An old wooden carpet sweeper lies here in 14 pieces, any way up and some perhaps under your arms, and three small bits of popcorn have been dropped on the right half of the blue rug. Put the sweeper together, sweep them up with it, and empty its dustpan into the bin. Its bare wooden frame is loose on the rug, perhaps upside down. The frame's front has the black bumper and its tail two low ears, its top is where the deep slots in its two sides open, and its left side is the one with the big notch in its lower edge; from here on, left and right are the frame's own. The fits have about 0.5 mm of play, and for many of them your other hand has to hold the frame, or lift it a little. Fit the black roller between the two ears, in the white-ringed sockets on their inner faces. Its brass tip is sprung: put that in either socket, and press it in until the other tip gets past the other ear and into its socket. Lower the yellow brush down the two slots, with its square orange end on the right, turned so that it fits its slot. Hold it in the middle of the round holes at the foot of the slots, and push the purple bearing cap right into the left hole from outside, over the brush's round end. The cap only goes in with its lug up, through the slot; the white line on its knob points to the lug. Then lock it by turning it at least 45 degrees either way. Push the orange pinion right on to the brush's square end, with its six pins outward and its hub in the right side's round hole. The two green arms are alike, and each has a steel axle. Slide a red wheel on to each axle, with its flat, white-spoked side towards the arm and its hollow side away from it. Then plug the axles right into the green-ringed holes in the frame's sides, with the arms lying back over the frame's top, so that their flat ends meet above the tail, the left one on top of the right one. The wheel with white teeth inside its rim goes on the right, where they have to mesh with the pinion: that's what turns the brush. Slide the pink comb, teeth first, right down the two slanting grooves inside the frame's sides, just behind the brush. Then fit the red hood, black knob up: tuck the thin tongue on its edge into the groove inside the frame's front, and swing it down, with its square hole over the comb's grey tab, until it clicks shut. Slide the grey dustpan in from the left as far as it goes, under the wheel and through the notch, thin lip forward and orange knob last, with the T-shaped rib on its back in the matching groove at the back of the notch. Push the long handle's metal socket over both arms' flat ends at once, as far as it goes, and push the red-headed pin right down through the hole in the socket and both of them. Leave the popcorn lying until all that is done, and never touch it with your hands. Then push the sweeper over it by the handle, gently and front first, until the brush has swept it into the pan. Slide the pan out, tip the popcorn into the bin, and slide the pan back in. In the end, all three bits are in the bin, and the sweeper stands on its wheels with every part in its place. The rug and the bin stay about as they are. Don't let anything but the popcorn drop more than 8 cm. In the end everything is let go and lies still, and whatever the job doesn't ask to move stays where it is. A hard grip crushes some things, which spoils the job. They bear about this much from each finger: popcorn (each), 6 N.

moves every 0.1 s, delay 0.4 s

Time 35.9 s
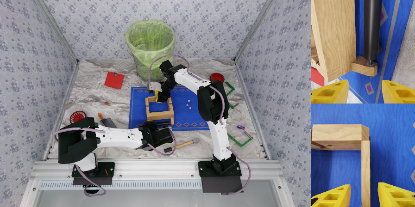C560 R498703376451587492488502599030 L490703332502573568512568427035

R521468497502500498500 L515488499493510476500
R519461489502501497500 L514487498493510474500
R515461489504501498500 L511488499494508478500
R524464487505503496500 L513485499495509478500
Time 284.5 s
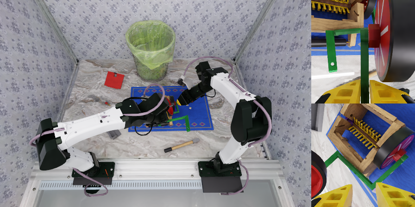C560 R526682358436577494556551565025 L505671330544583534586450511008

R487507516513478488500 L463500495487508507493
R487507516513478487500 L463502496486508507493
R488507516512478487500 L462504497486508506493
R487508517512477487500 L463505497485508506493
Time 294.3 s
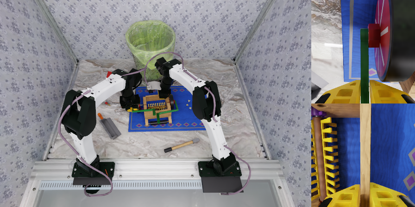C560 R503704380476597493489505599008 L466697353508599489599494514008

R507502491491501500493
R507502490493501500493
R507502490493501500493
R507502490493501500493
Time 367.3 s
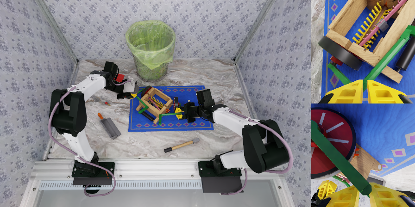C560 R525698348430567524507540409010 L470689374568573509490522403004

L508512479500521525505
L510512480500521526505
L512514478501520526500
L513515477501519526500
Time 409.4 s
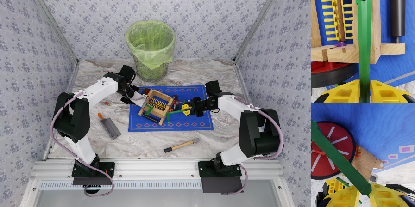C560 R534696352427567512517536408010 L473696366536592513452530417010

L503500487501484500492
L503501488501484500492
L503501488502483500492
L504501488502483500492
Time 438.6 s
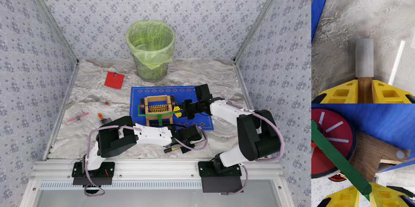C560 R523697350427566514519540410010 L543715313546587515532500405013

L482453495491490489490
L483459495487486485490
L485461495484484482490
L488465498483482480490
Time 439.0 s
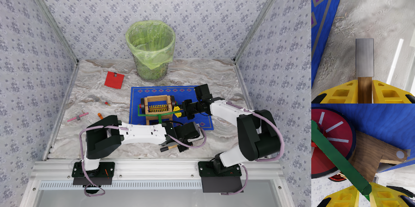C560 R523697350427566514519540410010 L538702311547587515532499405013

L494464500483481477490
L499463500484481475490
L500462500484481473490
L501462501484481472490
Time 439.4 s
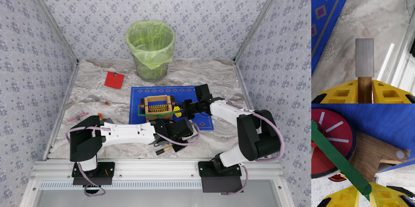C560 R523697350427566514519540410010 L531694309551585512542487410013

L501462502484481472490
L502461502484481472490
L502461502484481471490
L501462502484481471490
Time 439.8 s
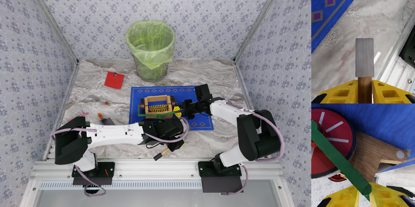C560 R523697350427566514519540410010 L526691308560580510555469422013

L500462503485481471490
L500462501485481471490
L500461500485481470490
L500461501485481470490
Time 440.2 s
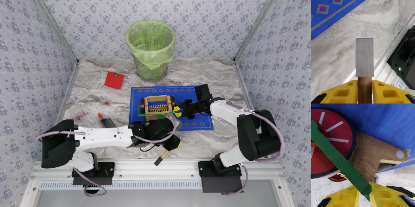C560 R523697350427566514519540410010 L522688308569571511561449439013

L499461503486480470490
L498462504486480471490
L497462504486479471490
L496463504486479470490
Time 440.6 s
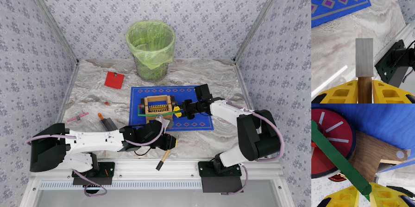C560 R523697350427566514519540410010 L519686307578561514561432460014

L495463505487479470490
L494465505486479470490
L493464506486478470490
L492464506486478469490
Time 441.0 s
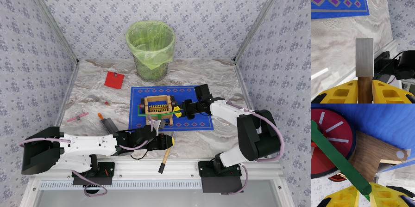C560 R523697350427566514519540410010 L516685306583552520555418482014

L491465507486477469490
L490468508486477469490
L489470508486477469490
L488477508485477469490
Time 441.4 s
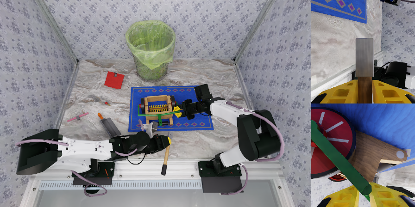C560 R523697350427566514519540410010 L513685306585543529544410503014

L487484508485477470490
L488489513488480474490
L489487518491483477490
L493478516494487479490
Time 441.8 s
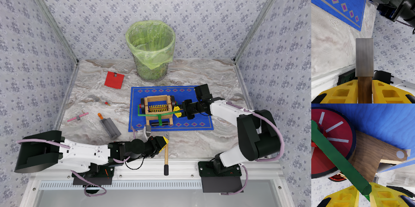C560 R523697350427566514519540410010 L510684305585533540526406521013

L495475515497491481490
L495478516499493485490
L494484517500495488490
L494487515500496489490
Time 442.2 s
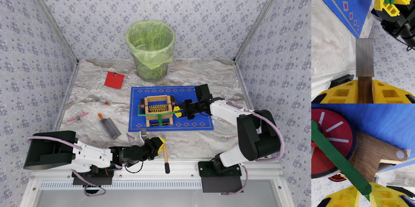C560 R523697350427566514519540410010 L508688307582528550512407534013

L496486510500498490490
L497486508500500490490
L498485507500500490490
L498486507500500490490
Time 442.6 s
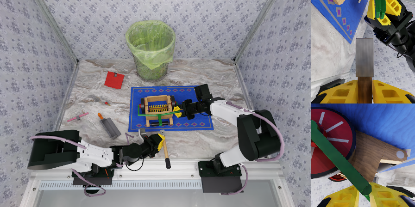C560 R523697350427566514519540410010 L507687311580524555504407536013

L498487503501501491490
L498485501501501491490
L498484500501501491490
L498484500501501491490
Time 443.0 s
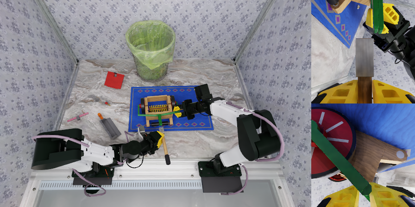C560 R523697350427566514519540410010 L506688314579524556502407536013

L498484501501500491490
L498484501501500491490
L499484501501500492490
L500485501501500493490
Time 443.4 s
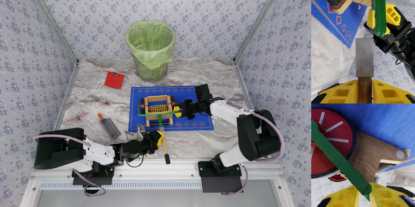C560 R523697350427566514519540410010 L507688315580524555502407537014

L500487500501500494490
L500490500501500495490
L500492500500500497490
L500495500
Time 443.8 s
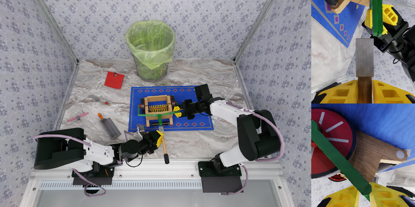C560 R523697350427566514519540410010 L506687315581521555500407536014

L500497500
hold
L500503500
L500503500
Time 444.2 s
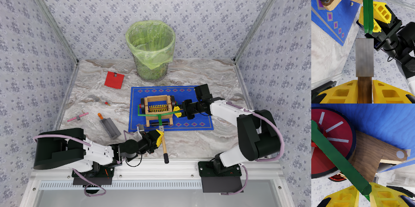C560 R523697350427566514519540410010 L506684315582517555496407536014

L500503500
L500503500
L500503500
L501503500
L501502500
hold
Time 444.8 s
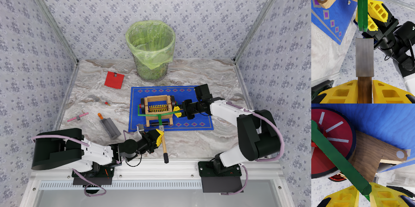C560 R523697350427566514519540410010 L506683315582516555494407536014

hold
hold
hold
L501500501
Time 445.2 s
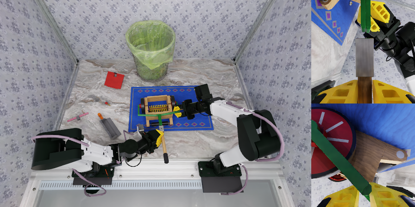C560 R523697350427566514519540410010 L506684315582517555496407536014

L500500502
L500500503
L500500504
L500501504
L500501503
L500501503
L501501503
L501501502
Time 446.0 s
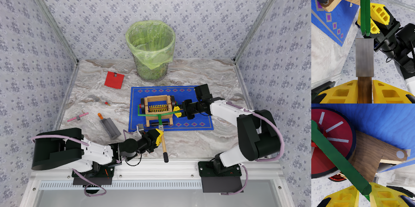C560 R523697350427566514519540410010 L505684316581518556496407536014

hold
hold
hold
L501501500500501500490
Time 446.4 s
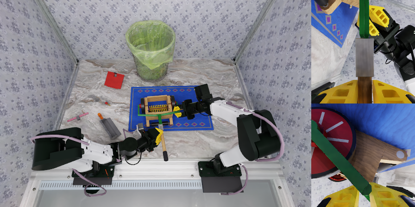C560 R523697350427566514519540410010 L505684317581518556495407537014

L501500501
L502498501501502499490
L502498501
L501499501
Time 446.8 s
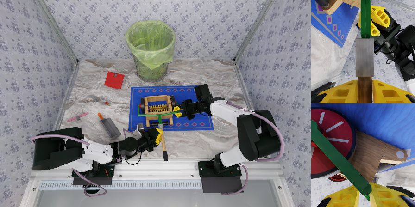C560 R523697350427566514519540410010 L505685317581519555496407537014

L500499502
L500499502
L500500503
L500500503
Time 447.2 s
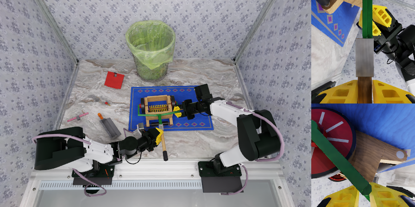C560 R523697350427566514519540410010 L506685317582518554496407537014

L500500504
L499500504
L499500504
L499500504
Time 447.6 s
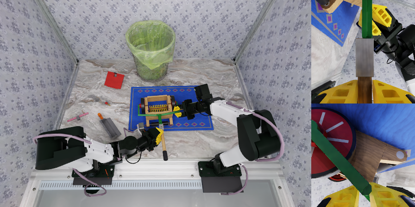C560 R523698350427567514519540410010 L506685317583518553496407538014

L499500503
L499500503
L499500503
L499500503
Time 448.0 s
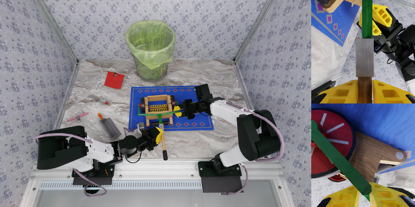C560 R523698350427567515519540410010 L506685318583518553496407538014

L499500503
R499500498 L499500503
R499500498 L499500502
R499500498
R499500498
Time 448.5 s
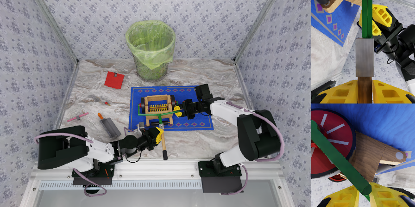C560 R523698351427567515518540410010 L506686318583518553496407537014

R499500498
R499500498
R499500498
R499500498
R499500498
R499500498
R499500498
R499500498 L500499498
R499500498 L501499496500501500490
R499500498 L501498495
R499500498 L501498495
R499500498 L501498495
R499500498 L501498495500500500490
L501497495
L500497496
L500497497
L500498498
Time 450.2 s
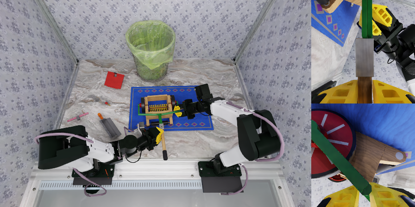C560 R523698351427567515518540410010 L506686318583518553497407537014

hold
hold
hold
L500500501499499500490
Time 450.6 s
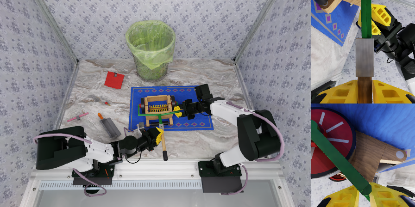C560 R523697350426566514518540410010 L506685317583518553497407536014

L498500503
L499500504
R501501502 L499500503
R501501502 L500501503
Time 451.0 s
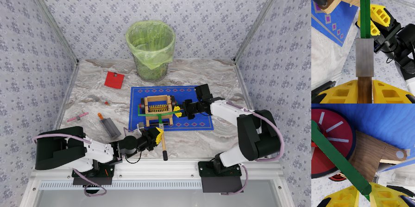C560 R523697350426566514518539410010 L506685318583518553496407536014

R501501502 L500501504
R501501502 L500501504
R501501502 L501502504
R501501502 L501502505
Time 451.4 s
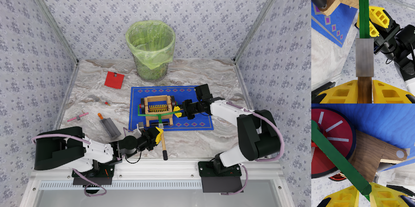C560 R523697350426566514519539410010 L505685318582518554496407536014

R501501502 L501502505
R501501502 L501502504
R501501502 L501502504
R501501502 L501502503
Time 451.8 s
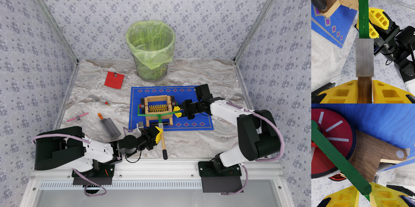C560 R523697350426566514519539410010 L505685319582518554496407536014

R501501502 L501502503
R501501502 L501502503
R501501502 L501502502
R501501502
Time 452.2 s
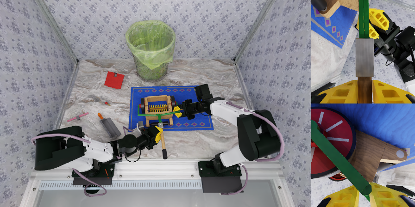C560 R523697350426566514518539410010 L505685319582518554496407537014

R501501502
R501501502 L501499498
L501499498
hold
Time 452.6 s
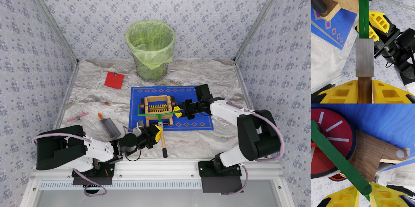C560 R523697350426566514518539410010 L505685320582519554496407537014

L501499498
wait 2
L500500501
L500501503
L500502505
L500502506
L500502507
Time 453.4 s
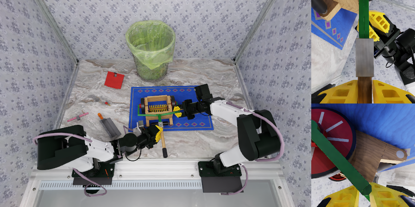C560 R523697350426566514519539410010 L505685320582518554496407537014

L500502507
L500502507
L500502507
L500502507
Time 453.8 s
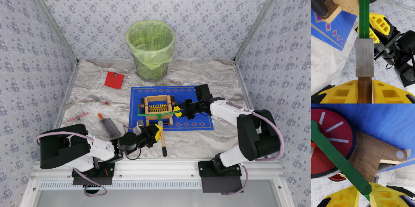C560 R523697350426566514519540410010 L505686322582518554496407538014

L500503507
L500502506
L500501504
L500501503
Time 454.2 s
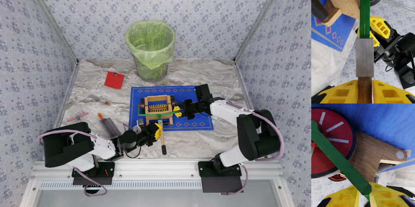C560 R523697350426566514519540410010 L505687324583518554496408538014

L500501503
L500501503
L500501503
L500500503
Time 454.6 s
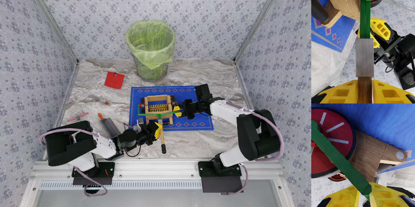C560 R523698350427566515519540410010 L505687325583518553495408538014

L500500502
L500500502
hold
hold
hold
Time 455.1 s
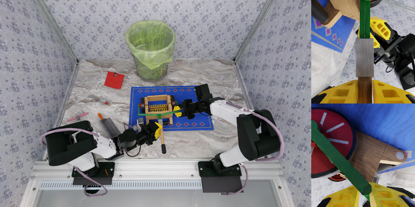C560 R523698350427566515519541411010 L505688325583518553496407538014

hold
hold
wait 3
R500500498
R499500498
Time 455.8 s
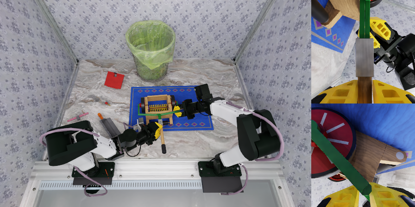C560 R523698351427566515519541411010 L505688325583518553496407537014

R499500498
R499500498 L500500500501500500530
R499500498 L500500500501500500530
R500500498 L500500500500500500524
L497504498
L497505498
L497505498
L497505498
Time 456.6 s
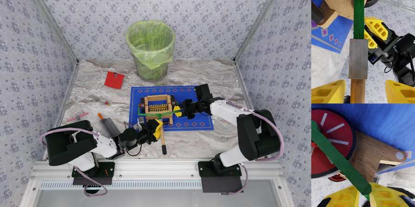C560 R523698351427566515519541411010 L505686326583517553495407537042

L497505498
L497505498
L498504498
L499502498
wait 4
